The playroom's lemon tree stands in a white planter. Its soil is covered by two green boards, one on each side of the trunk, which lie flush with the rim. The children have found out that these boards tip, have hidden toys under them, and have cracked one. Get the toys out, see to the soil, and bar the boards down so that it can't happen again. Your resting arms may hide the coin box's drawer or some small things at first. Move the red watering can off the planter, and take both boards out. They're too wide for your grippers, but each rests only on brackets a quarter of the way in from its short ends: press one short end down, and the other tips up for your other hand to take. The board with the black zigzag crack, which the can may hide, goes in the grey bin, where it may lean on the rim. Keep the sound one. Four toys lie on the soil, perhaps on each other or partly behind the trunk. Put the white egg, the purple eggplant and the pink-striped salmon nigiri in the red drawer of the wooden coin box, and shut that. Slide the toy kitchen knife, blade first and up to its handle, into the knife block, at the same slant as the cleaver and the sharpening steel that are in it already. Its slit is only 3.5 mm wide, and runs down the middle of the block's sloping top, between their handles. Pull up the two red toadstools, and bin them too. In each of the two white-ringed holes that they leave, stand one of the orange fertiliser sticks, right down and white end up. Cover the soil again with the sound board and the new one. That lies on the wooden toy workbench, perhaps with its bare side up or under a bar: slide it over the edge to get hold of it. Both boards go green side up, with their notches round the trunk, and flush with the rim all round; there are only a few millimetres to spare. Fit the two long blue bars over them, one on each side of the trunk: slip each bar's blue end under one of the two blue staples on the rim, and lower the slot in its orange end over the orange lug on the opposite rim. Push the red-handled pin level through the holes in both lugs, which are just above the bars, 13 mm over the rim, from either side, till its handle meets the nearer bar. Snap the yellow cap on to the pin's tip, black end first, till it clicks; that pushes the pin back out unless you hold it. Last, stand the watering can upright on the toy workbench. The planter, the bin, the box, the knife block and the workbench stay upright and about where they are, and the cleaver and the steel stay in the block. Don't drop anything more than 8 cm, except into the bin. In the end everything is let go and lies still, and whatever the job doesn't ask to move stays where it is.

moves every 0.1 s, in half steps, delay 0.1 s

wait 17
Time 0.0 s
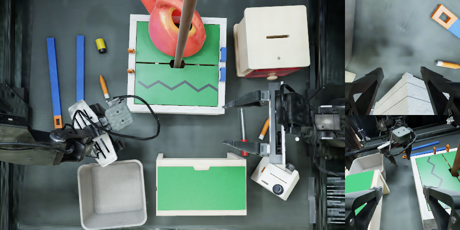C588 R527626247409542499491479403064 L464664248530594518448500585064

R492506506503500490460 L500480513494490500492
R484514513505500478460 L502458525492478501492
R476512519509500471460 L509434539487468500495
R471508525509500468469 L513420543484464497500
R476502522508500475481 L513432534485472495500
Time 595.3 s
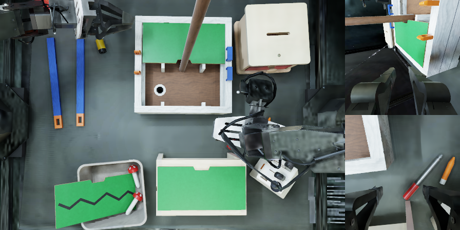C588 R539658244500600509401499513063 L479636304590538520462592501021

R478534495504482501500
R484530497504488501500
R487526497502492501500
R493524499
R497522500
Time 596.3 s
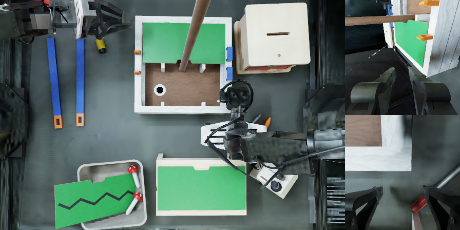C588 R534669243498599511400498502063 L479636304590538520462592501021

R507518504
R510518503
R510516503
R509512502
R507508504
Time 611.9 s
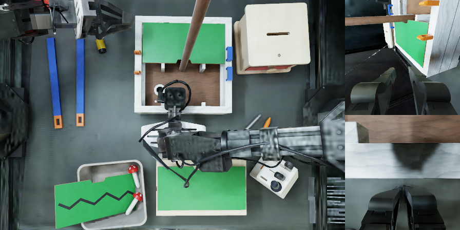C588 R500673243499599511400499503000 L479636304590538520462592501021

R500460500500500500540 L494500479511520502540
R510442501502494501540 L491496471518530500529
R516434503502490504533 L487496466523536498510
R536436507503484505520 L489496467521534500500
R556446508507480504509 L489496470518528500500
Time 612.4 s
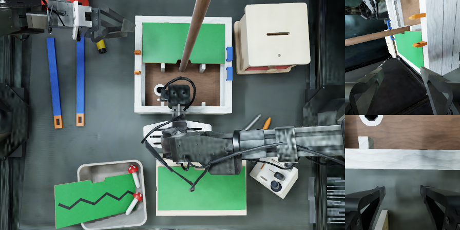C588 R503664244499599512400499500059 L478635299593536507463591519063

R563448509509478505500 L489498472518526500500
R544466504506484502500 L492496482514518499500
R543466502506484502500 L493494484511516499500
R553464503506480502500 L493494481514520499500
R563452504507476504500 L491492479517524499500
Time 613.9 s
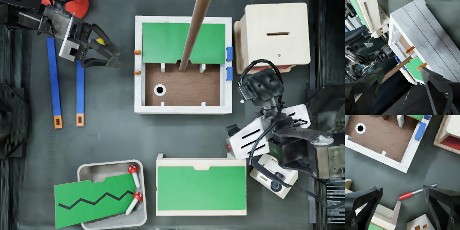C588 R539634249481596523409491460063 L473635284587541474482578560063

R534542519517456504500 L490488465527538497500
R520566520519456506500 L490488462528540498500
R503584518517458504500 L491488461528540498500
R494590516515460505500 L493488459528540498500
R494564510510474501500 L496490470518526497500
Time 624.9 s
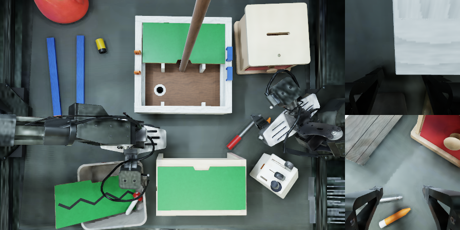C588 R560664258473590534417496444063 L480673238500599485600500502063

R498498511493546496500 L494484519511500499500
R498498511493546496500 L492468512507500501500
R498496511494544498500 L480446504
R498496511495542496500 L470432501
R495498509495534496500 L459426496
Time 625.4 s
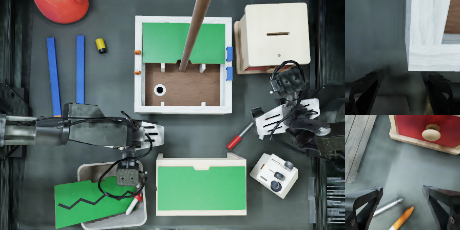C588 R561664260487592536403497474063 L478668242499600492600501502063

R496498507495528496500 L446430496
R495498506497520500500 L453448497
R496498505497518500500 L449450498
R496500505498516499500 L440448499
R493500505498516499500 L443452499
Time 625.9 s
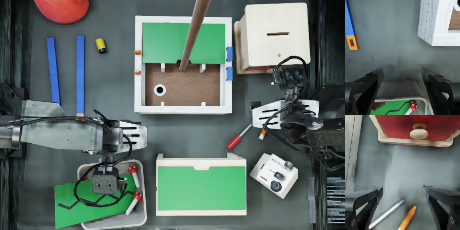C588 R562664262495594535400498491063 L469654242501600492600500502063

R493500505500514500500 L442452497
R495502503500512500500 L437450496
R496504505498510499500 L443456496
R495508503500508500500 L442456497
R495512503500506500500 L439454500
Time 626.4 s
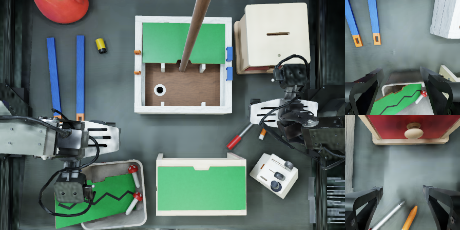C588 R562665262499594534400499499063 L457643241501600491600499502063

R493512502 L443458499
R495512503 L449466498
R497512503 L457472498
R499514504 L463478500
R502512504 L470484498
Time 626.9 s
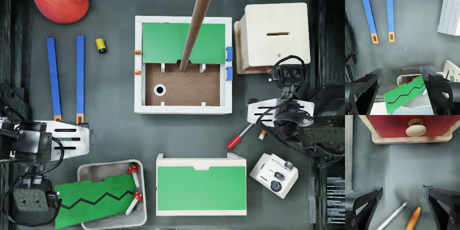C588 R561667262498594534400498501063 L447633241501600491600499502063

R505510504 L476492498
R505514504 L484500497
R506518502 L490504499
R506518502 L493508499
R507518504 L496508499
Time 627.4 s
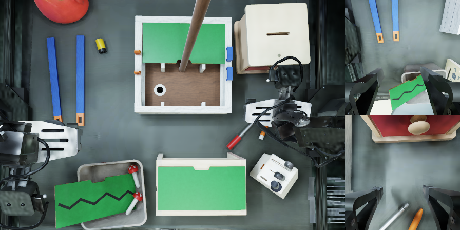C588 R560669262498594534400498501063 L445630241501600491600499502063

R505518504 L496508499
R507518504 L496508499
R507516504 L496508499
R507516504 L496508499
R507512504 L496508499
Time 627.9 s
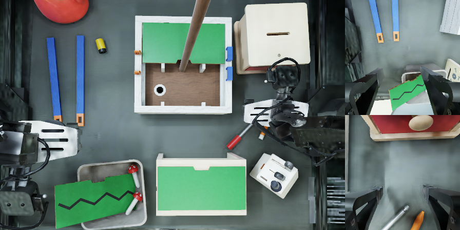C588 R560671262498594534400498501063 L444630241501600491600499502063

R507508504 L496506499
R507506504 L497504500
R507506504
R507506504
R507506504
R507506504
R506504502
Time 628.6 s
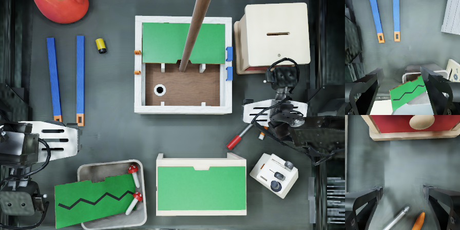C588 R560672262498594534400498501063 L444631241500600492600500502063

R504502501
R504502501
hold
R502502501500502500460
R502502501500502500460
R502502501500502500460
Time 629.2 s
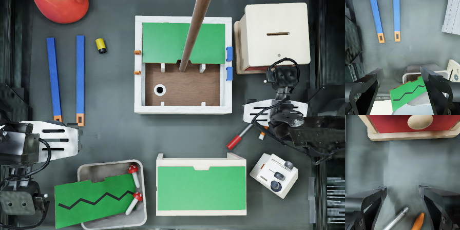C588 R560672263499594534400498501040 L444631241500600492600500502063

R503500500500500500470
R503500500500500500482
hold
hold
hold
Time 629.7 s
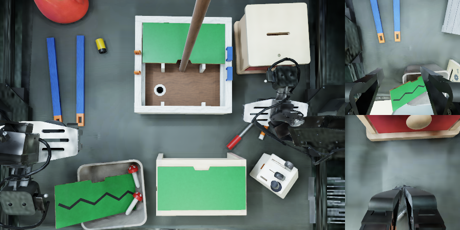C588 R561672263499594534400498502000 L444631241500600492600500502063

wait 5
R500482500500500500540 L508506528498492499500
R500464500500500500540 L514512557497484500500
R500470500501500498540 L513510553498484499500
R497474492497502500533 L516510558498482499500
R495476485495506503520 L518510565497482497500
R496474480493508505509 L522512582497476497500
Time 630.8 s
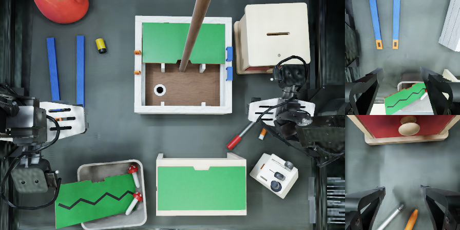C588 R563668263501594534400499504059 L446633250501600491599500511063

R495482485495504503500 L517506560497482497500
R497488476492510503500 L521504558498484496500
R502492464488516505500 L526504565498482496500
R505492454485520505500 L529504583498476496500
R503494466489512504500 L522500561498482496500
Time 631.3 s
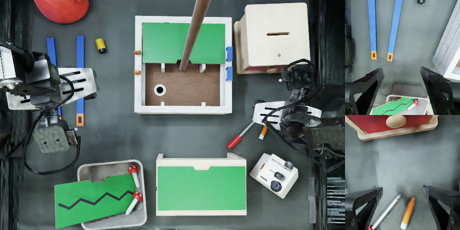C588 R565665258501596527401497515063 L450636265501599489597501525063

R506496468489512504500 L522500561498484496500
R510498464486516504500 L525502569498482493500
R517500459485520503500 L526504586498476493500
R513500469490514502500 L520500562500482494500
R512500474492512501500 L520498562500482494500
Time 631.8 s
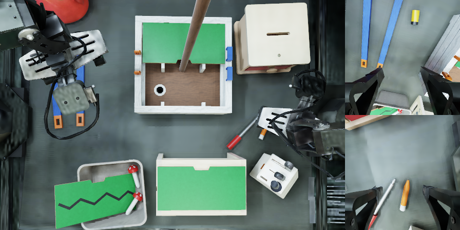C588 R567664251501598518404496528063 L453639279504599487592501539063

R512500471490512499500 L525500569500482494500
R512500468489514501500 L526500586500478494500
R511502475492508501500 L519498564500484494500
R510502479494508500500 L521496565500484494500
R508502478493508499500 L524498570500480494500
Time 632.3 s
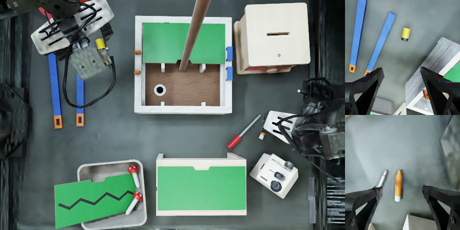C588 R569664246501599512407496538063 L457641292506599486587501550063

R510500477492508501500 L524500586500476494500
R507502482494506500500 L516496564500482494500
R506502484494506500500 L516496564500482494500
R507502482494506500500 L523496572501480496500
R508500481494506500500 L524498586501476496500
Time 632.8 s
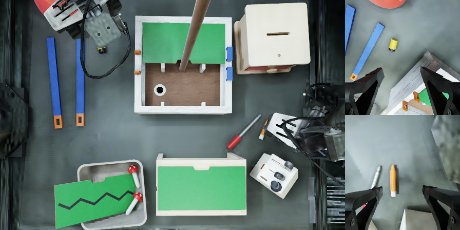C588 R571664243500600507410497544063 L462644307509599486579502562063

R508500481494506500500 L522508585500476494500
R507500480493506499500 L520518581500478494500
R507502482493506499500 L514530557501484496500
R509504484496506499500 L510538535502492494500
R506504484496506499500 L506536518504496495500
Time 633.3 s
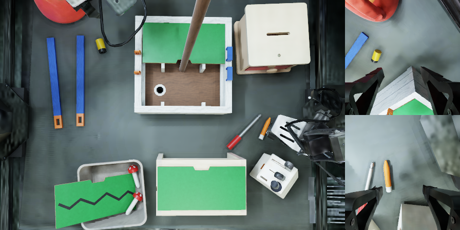C588 R572664240499600503413498549063 L465651320511598485570503571063

R505506485 L502536510
R503508490497502500500 L498532506
R503510490 L498528506
R504512493 L498522506
R504512495498500499500 L498516506
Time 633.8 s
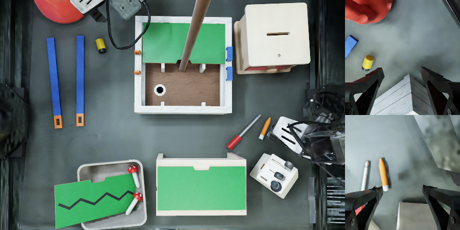C588 R573665238498600501415498552063 L465660321512598486570502572063

R504514495 L498512506
R503514497 L499510504
R501510496 L498510506
R503508497 L499508504
R503504497 L498502506
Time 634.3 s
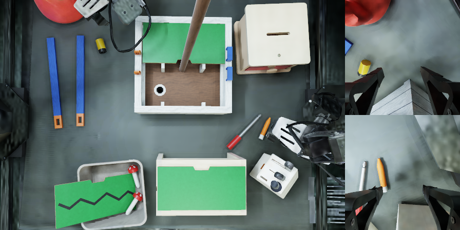C588 R573667238498600500415498552063 L465665321512598486569502572063

R503504497 L498500506
R503504497 L498500506
R503504497 L498500506
R503504497 L498500506
R503504497 L499502507
